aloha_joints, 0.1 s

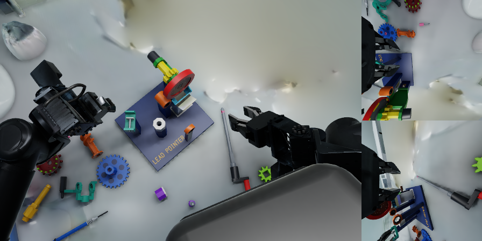R joints -40 -72 104 -130 103 14 46, 305 -184 132, 67 23 -70, -14 97 19, 46. L joints -29 41 -41 -97 134 37 74, 432 152 166, 18 -23 -96, 28 -92 27, 40. Camera 164 42 907, 23 -9 -97, -36 -93 0
[-0.508, 0.722, -0.710, -1.698, 2.342, 0.642, 1.290, 0.37, -0.691, -1.252, 1.812, -2.270, 1.793, 0.250, 0.804, 0.43]

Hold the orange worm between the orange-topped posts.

[-0.510, 0.742, -0.742, -1.644, 2.341, 0.689, 1.311, 0.38, -0.702, -1.286, 1.811, -2.302, 1.686, 0.204, 0.794, 0.42]
